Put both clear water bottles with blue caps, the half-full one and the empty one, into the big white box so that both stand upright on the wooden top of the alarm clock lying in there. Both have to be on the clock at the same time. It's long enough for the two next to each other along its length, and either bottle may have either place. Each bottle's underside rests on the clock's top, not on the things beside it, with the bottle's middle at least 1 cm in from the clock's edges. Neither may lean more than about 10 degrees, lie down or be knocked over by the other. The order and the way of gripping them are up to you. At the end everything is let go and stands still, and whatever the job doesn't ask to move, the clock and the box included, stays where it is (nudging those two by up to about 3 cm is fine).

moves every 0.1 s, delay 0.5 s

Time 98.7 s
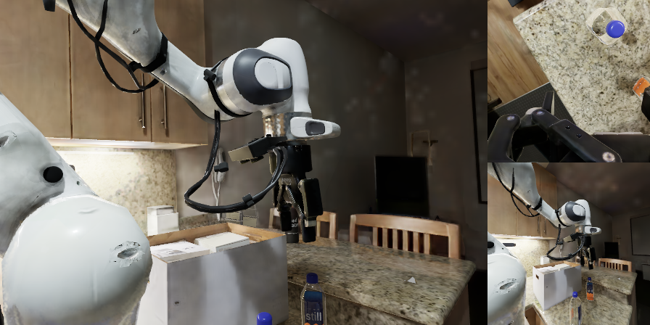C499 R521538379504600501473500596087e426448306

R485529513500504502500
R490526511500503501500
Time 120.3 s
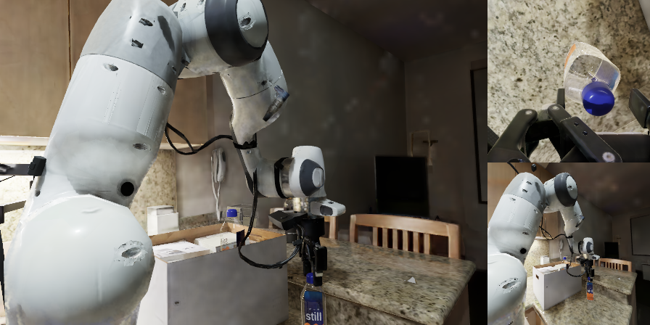C499 R541579440500600500484500599062e485453355

R499500500500500500470
R500483500500500500470
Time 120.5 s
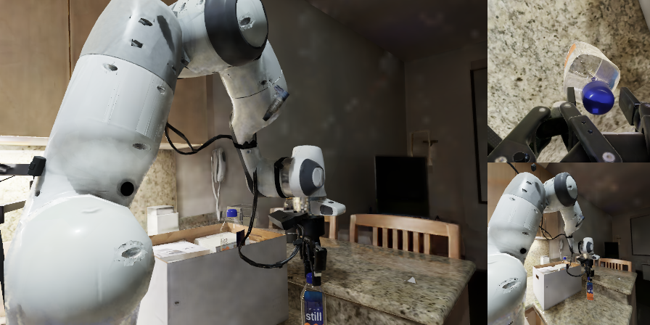C499 R541579440500600500484500599044e485453355

R500467501500500500470
R499445500
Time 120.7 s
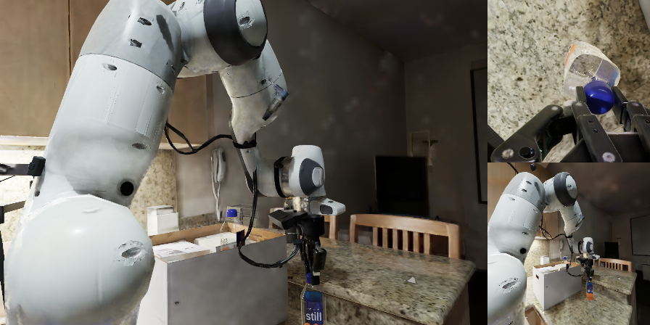C499 R541579440500600500484500599031e484453355

R498428500
R497418501
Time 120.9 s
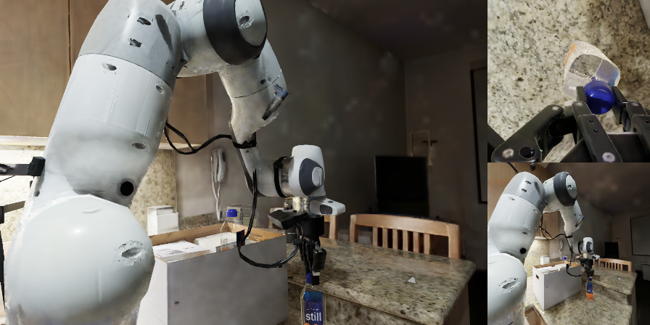C499 R541579440500600500484500599030e484453355

R496416502500499503490
R495418502500498503490
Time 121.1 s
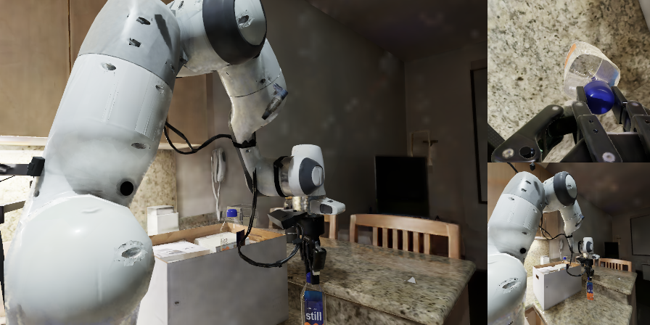C499 R541578440501600500484500599030e483452354

R496421503500497504490
R496423504500497504490
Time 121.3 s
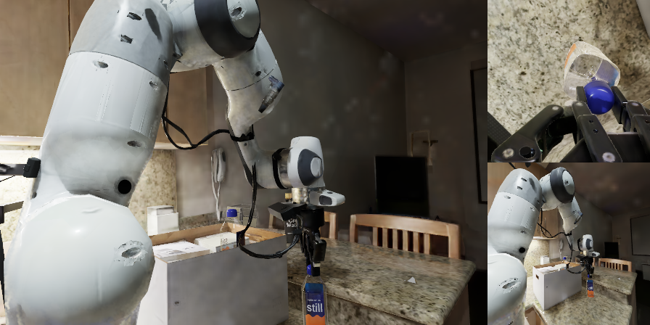C499 R542571440502600500485500599030e481450352

R498423505500497504490
R496424507501498504490
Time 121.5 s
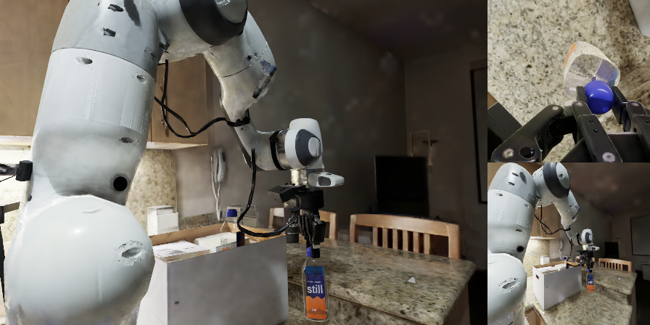C499 R542558440503600500486501599030e476448349

R495424510501498504490
R483434522501497504490
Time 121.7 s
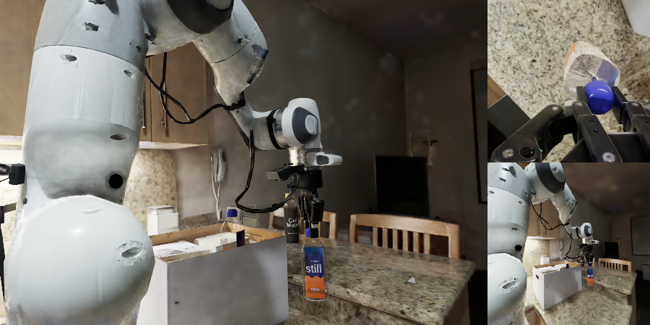C499 R541546439503600500486501599030e472446346

R471443534500497504490
R463466542500498505490
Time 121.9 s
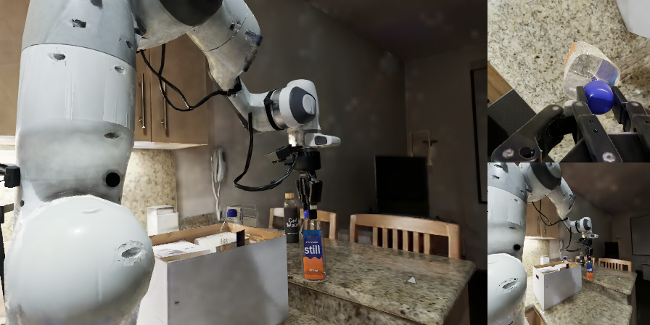C499 R541534439503600500486501599030e470445344

R462485545500499505490
R465499545499499505490
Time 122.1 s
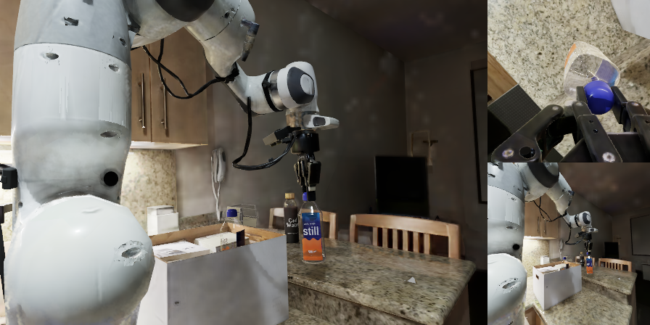C499 R541522439504600500486501599030e468444343

R478505535499500504490
R480506534499500504490
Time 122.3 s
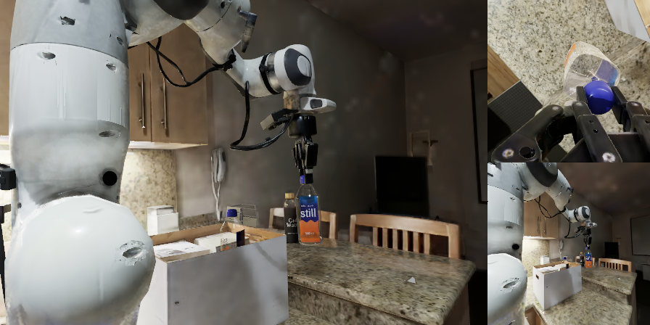C499 R539512441504600500486500599030e467444342

R479506534498500503490
R476505536
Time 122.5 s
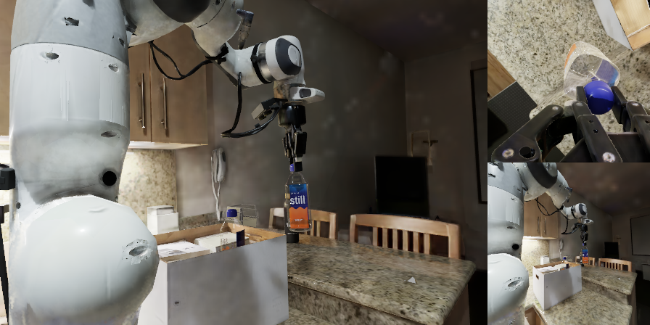C499 R532505446504600501484500599030e467444343

R479504532
R482503530
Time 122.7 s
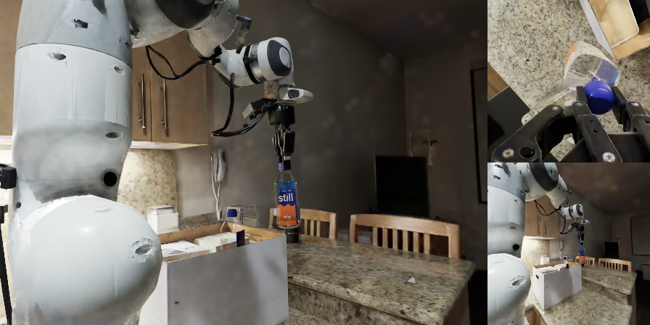C499 R526505451503600501484499599030e467444345

R486502526
R488502524
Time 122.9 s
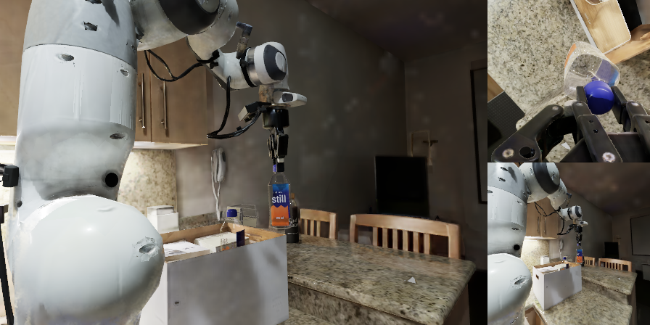C499 R522506455502600501484499599030e468445347

R490502521
R491502519
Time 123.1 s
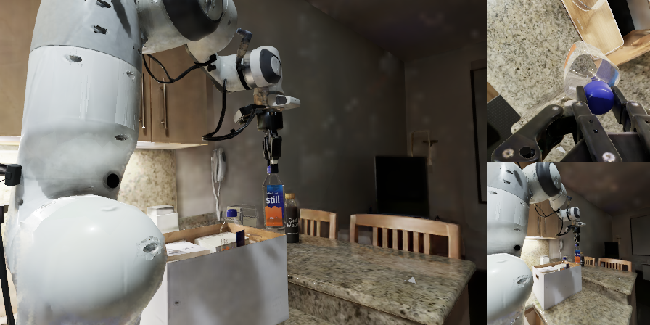C499 R518507459502600501484499599030e468446349

R493502517
R494502515
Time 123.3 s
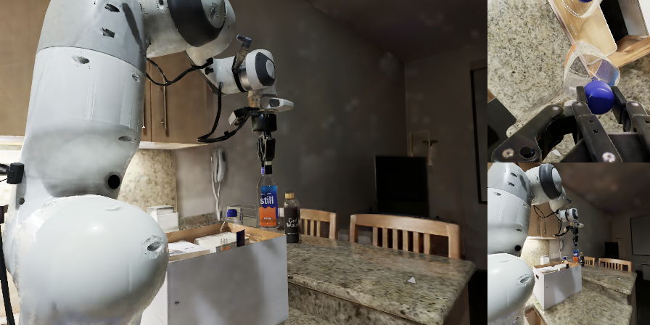C499 R515507463502600501484499599030e469447351

R495501514
R495501514
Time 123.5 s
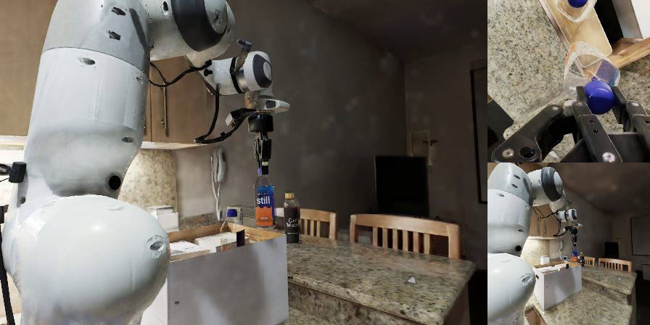C499 R512507465502600501484499599030e469447353

R495501514
R497502512
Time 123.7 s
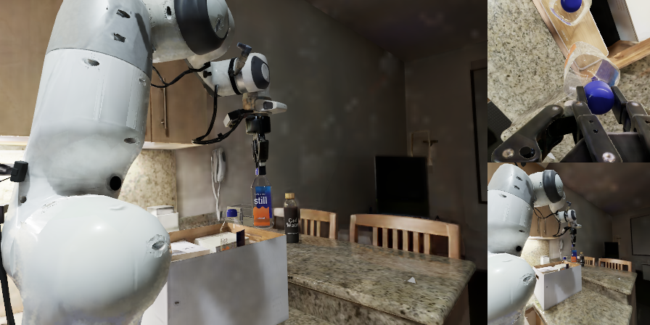C499 R511508467502600501484499599030e469448354

R499502510
R501501508
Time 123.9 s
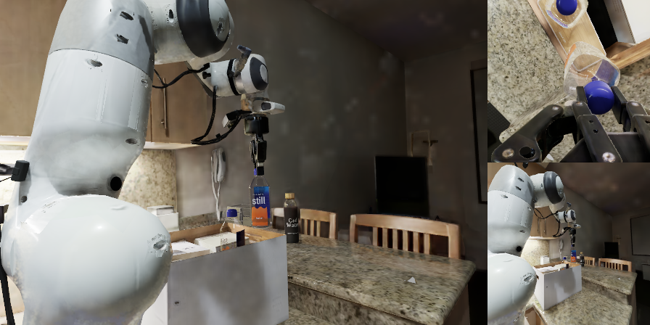C499 R509508468502600501484499599030e470448355

R501501507
R501501506
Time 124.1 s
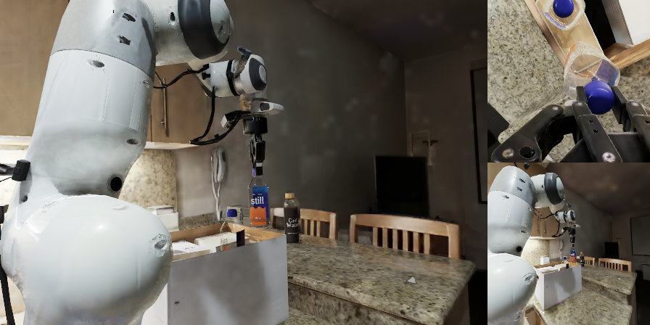C499 R508508469502600501484499599030e470448355

R501500507
R502499506
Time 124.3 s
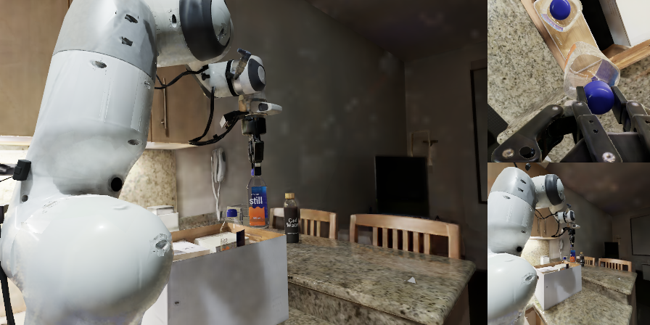C499 R508508470502600501484499599030e470449356

R502497504
R501497502
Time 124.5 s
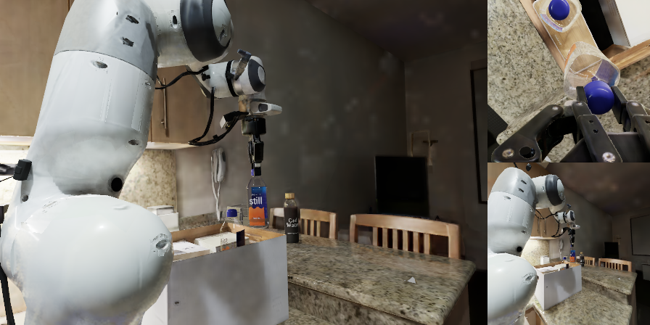C499 R508508470502600501484500599030e470449356

R500497500
R500498498
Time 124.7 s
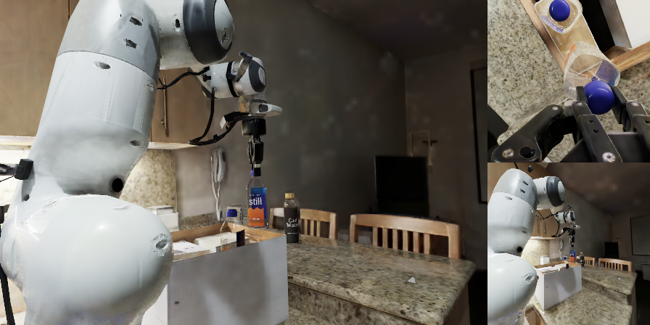C499 R507509471501600500484501599030e471450357

R500499498
R500500498
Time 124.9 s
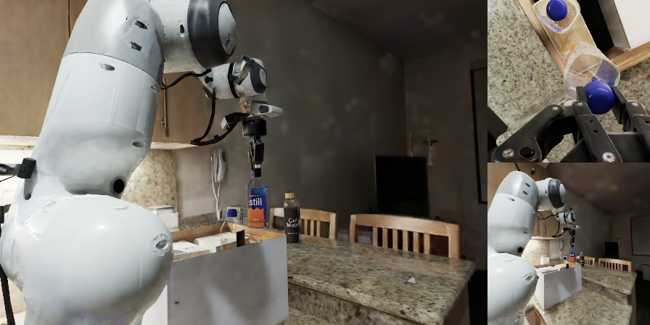C499 R508509472500600499484501599030e472450359

R500501498
R499501498
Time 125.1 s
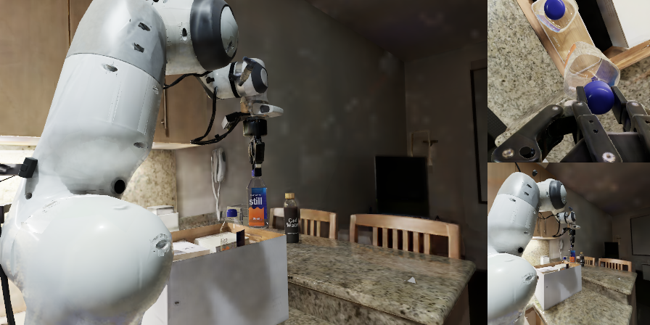C499 R508508472500600499484500599030e472451359

R499501498
R499501498
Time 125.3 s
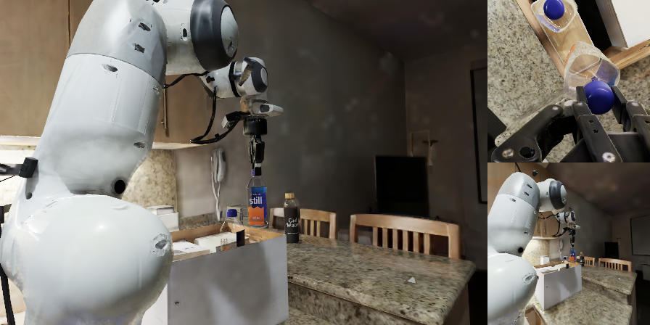C499 R508508473500600500484500599030e472451359

R500501498
R500501498
R500501498
R500501498
R500500498
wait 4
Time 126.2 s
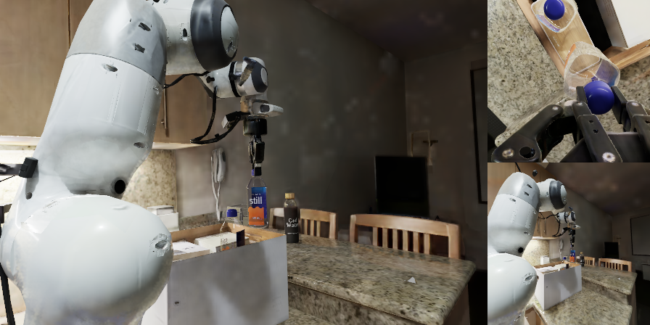C499 R508508473500600500484500599030e472451359

hold
hold
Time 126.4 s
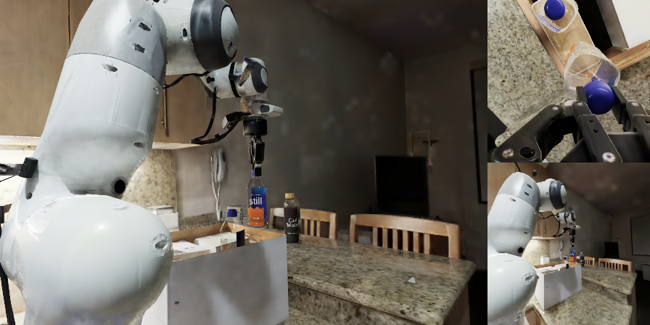C499 R508508472500600499484501599030e472451359

hold
hold
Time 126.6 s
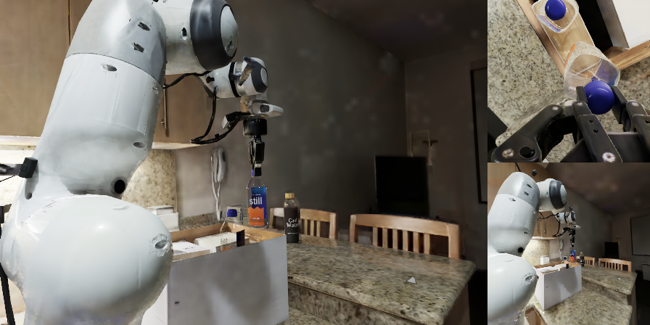C499 R508508472500600499484501599030e472451359

R501515502
R500530502
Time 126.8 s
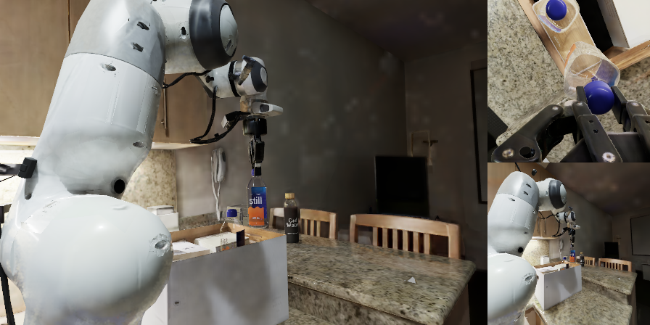C499 R508508472500600499484501599030e472450359

R500537502
R500544501
R500543500
R501540500
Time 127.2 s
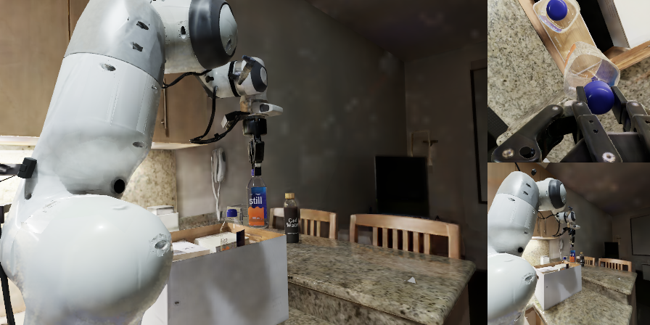C499 R508508472500600499484501599030e472450359

R501528500
R501523501
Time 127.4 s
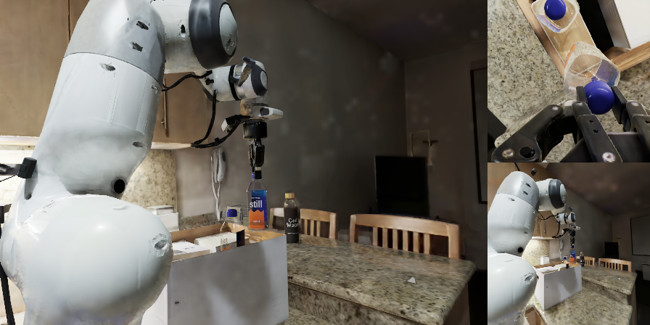C499 R508512472500600499484501599030e472450359

R501519502
R502518502
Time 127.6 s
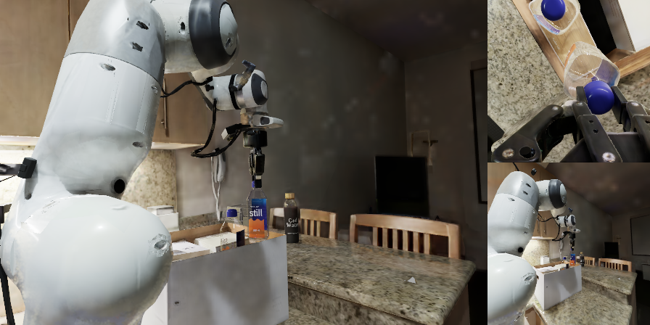C499 R508519472500600499484501599030e472450359

R502516502
R502514502
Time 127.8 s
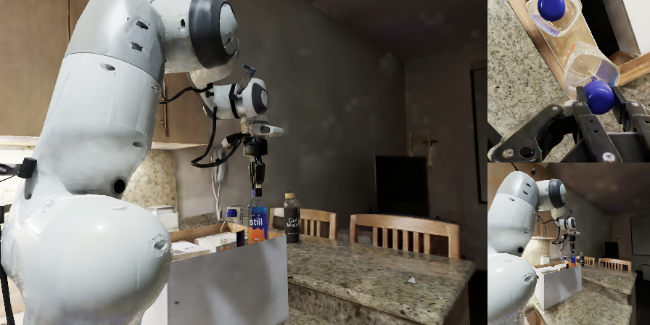C499 R508525472500600499483501599030e472450358

R502512503
R502511504
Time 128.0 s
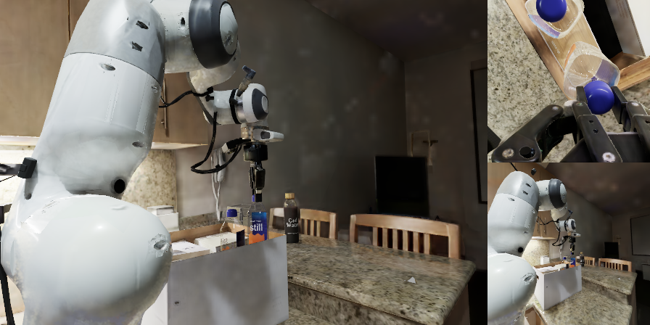C499 R507529472500600499483501599030e472450358

R502511504
R502511504
